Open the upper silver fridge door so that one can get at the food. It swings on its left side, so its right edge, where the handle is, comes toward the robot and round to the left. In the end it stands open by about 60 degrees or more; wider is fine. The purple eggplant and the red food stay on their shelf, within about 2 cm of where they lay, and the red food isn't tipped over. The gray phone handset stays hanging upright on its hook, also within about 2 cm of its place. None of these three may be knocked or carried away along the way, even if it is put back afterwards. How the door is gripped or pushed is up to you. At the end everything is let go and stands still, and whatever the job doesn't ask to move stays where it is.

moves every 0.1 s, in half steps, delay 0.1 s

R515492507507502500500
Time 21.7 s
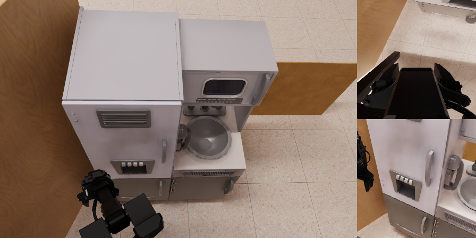C559 R456700300489599497403488479056

R533492508511502497500
R553482516518504497500
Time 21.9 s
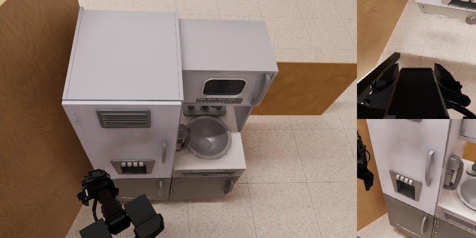C559 R456699301487599500403488480056

R576478518523508493500
R586470524530508493500
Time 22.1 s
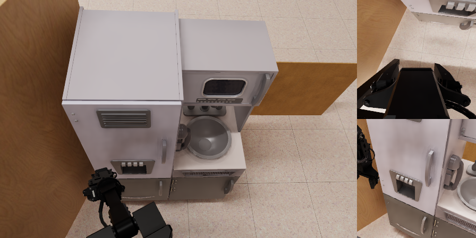C559 R461696304487599508402489483056

R589468526532508494500
R594466531532508494500
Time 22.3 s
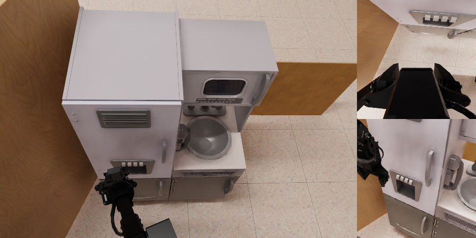C559 R469692307489597520401491486056

R594468531530508493500
R592468537532510494500
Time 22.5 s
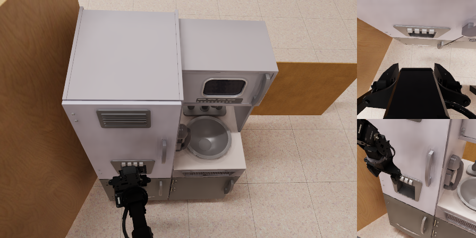C559 R478688311490594532401494489056

R589470538532510494500
R572478536518510497500
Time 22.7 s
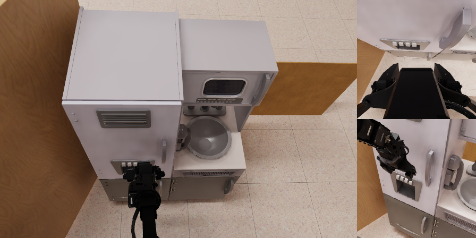C559 R488684316494589545401500489056

R556486534505510503500
R535492535500506504500
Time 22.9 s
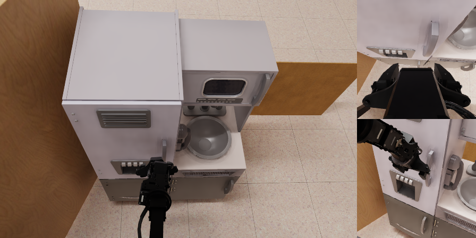C559 R495681320497586551401503490056

R523496535498506503500
R509506524495502504500
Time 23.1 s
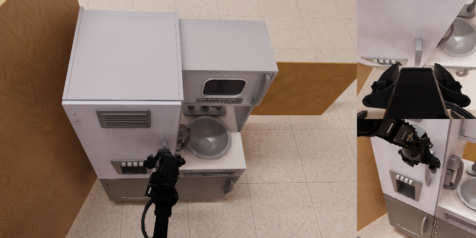C559 R499678324498584554400503491056

R500508519495502504500
R496510507495502504500
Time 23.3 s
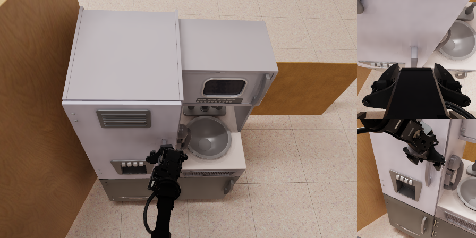C559 R500677326498584554400503491056

R495510501495502504500
R495512497493502503500
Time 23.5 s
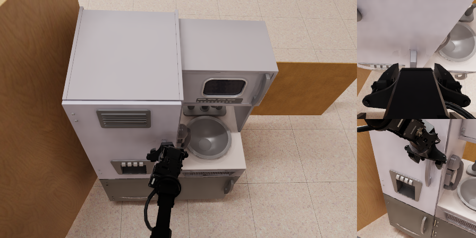C559 R500677327498584554400503491056

R495512497493500503500
R496510500
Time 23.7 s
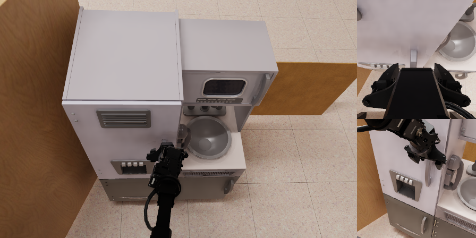C559 R500677327498585553400503491056

R496510500
R497508498
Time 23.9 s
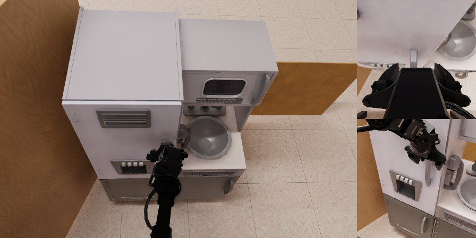C559 R500678327498585552400503491056

R498504499
hold
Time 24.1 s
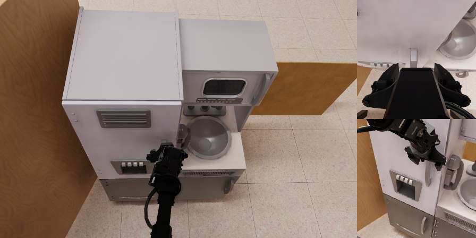C559 R500678327498586552400503491056

hold
hold
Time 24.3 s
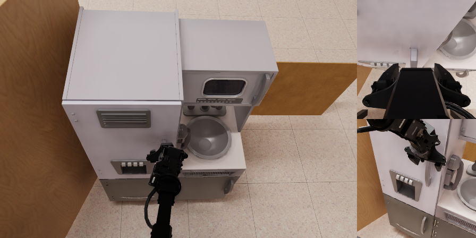C559 R500678327497586551400502491056

R498504508500502500486
R495506516500502500486
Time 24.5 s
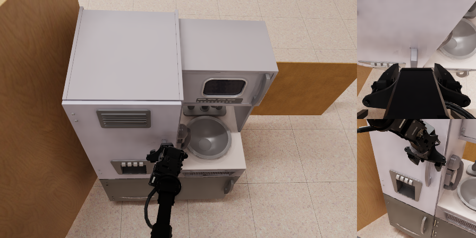C559 R500678327497586551400502492053

R495506516501500498478
R497504512501498498485
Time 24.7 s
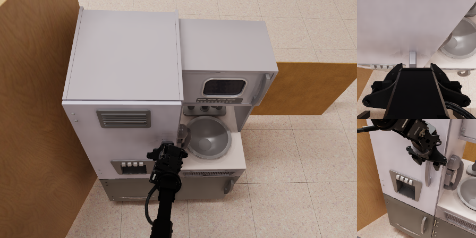C559 R500679328497586551400500494041

R497502505501498498464
R498498503502498497471
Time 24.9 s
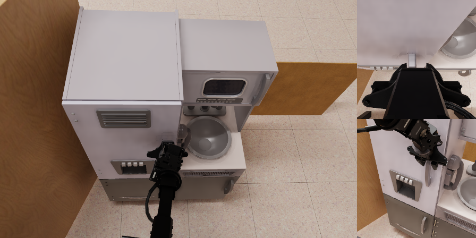C559 R499680329497586550400500495023

R499498502502496497484
R502500501502498497491
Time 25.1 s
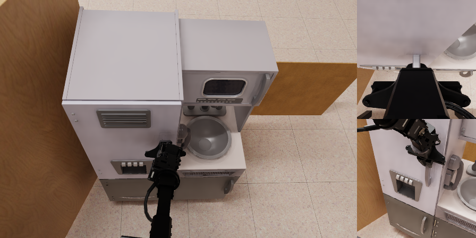C559 R498680329496586550400500494010

R503500502502498497491
R502500501502498497491
R502498492502502497491
R500500484502508497491
R496498467502518497491
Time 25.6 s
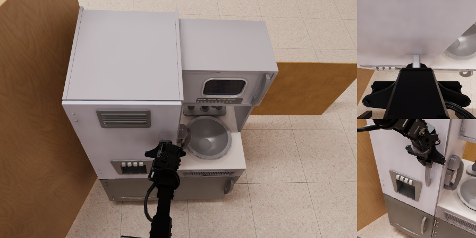C559 R498680329497586550400500495011

R492502448498526499491
R485502432500534500491
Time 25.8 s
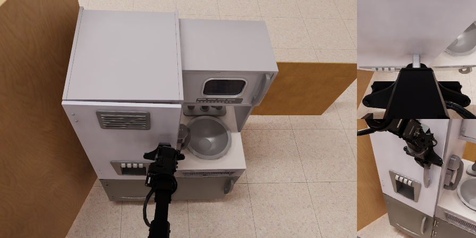C559 R498680326501586551400500501011

R478500424501540498491
R470502414501546498491
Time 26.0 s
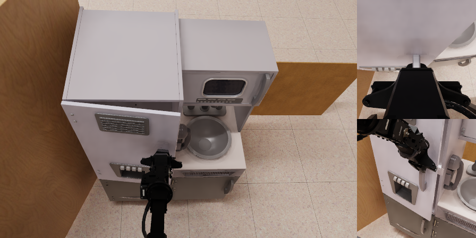C559 R497680322505586550400500509011

R461500402501554498491
R449500392503562499491
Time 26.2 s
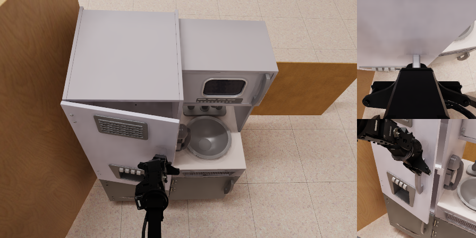C559 R496680318508586550401500516011

R438498383505570499491
R425496377508576498491
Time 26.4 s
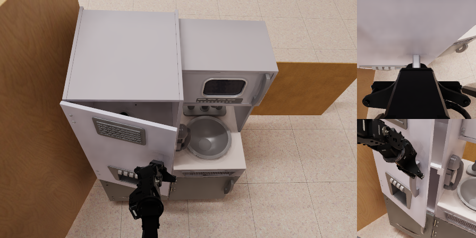C559 R494680314512588547403500525011

R414496371509582496491
R401496370513586494491
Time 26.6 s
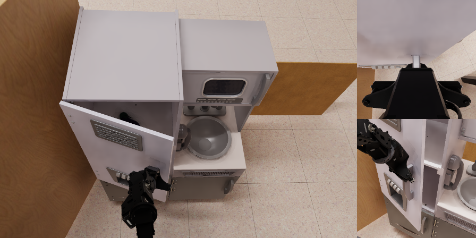C559 R492680309517589543407501536011

R388494372516586493491
R379494380519584493490
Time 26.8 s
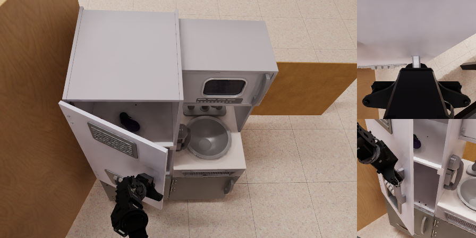C559 R488680303523590537413502550011

R368494385520580491490
R362494400520574491490
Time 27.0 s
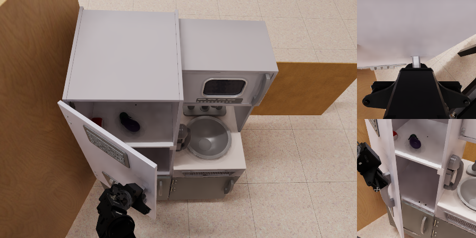C559 R482680296530590532424502565012

R366498416516568493490
R384500441511552497490
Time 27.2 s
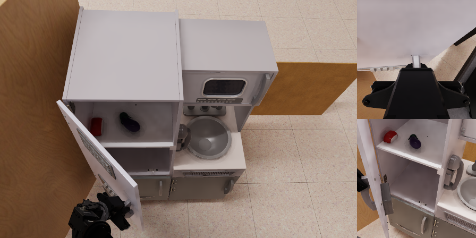C559 R472680288539588527440502580012

R414502469505530499490
R452500487502518501491
